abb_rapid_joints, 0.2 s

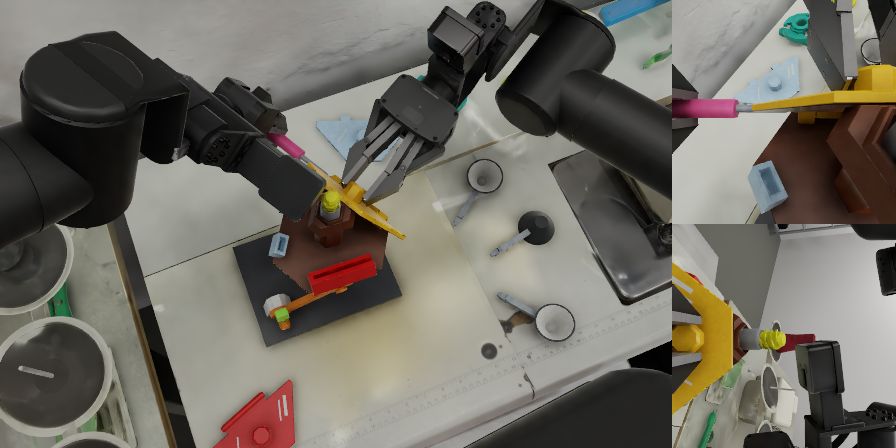R joints -38 -39 46 -80 -39 -8 89, 382 -85 201, -44 88 -19, 89 46 4, 22. L joints 73 154 56 -98 7 5 -33, 496 -16 174, 27 -40 -87, -38 79 -48, 14. Camera 148 47 799, 32 -14 -94, -39 -92 0
T_ROB_R: MoveAbsJ [-37.7,-39.2,45.7,-80.2,-39.3,-8.0,89.2], vmax, fine, tool0;
T_ROB_R: g_MoveTo 22.0;
T_ROB_L: MoveAbsJ [72.8,153.7,55.8,-98.1,7.2,4.5,-32.9], vmax, fine, tool0;
T_ROB_L: g_MoveTo 14.0;

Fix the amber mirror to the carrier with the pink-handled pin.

T_ROB_R: g_MoveTo 0.0;
T_ROB_L: MoveAbsJ [72.8,153.8,55.9,-99.1,7.3,4.9,-33.0], vmax, fine, tool0;
T_ROB_L: g_MoveTo 0.0;
